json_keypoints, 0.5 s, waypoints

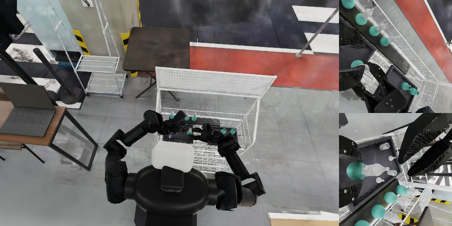R 451 -124 103, 35 73 -59, 90 -43 1, 37. L 460 -85 198, 44 -55 -71, -79 -62 -1, 33. Camera -101 12 1335, 50 2 -87, 7 -100 2
{"right": {"points": [408.5, -210.7, 173.8, 425.3, -111.2, 103.0, 476.7, -135.9, 103.3]}, "left": {"points": [407.1, -19.9, 284.0, 438.6, -101.8, 197.9, 480.4, -69.0, 198.5]}}

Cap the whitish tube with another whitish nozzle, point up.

{"right": {"points": [477.6, -264.6, 175.3, 544.9, -193.5, 105.2, 557.9, -208.7, 105.2]}, "left": {"points": [432.7, 20.4, 207.0, 498.8, -35.1, 119.2, 518.9, 16.0, 119.2]}}
